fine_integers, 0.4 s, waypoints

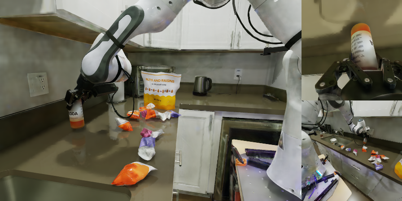R 801 -1 119, 58 0 -82, 1 100 0, 59. Camera 237 527 307, 36 -91 -22, -93 -37 2
80081,-70,11879,61,25284,-37,5910

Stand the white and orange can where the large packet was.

72763,3080,12088,-644,25132,173,1938
